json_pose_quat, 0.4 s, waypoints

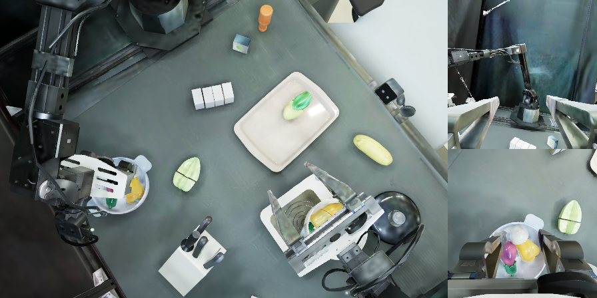R 266 -179 87, -35 -5 -93, -60 78 19, 47. L 49 38 270, 7 -97 25, -99 -3 15, 60. Camera 161 26 758, -12 -17 -98, -82 57 0
{"right": {"position": [0.266, -0.179, 0.087], "rotation": [0.178, 0.333, -0.925, -0.036], "gripper": 0.047}, "left": {"position": [0.049, 0.038, 0.270], "rotation": [0.582, 0.480, -0.380, 0.536], "gripper": 0.060}}

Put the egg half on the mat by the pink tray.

{"right": {"position": [0.292, -0.169, 0.094], "rotation": [0.177, 0.298, -0.937, -0.044]}, "left": {"rotation": [0.582, 0.479, -0.379, 0.537]}}
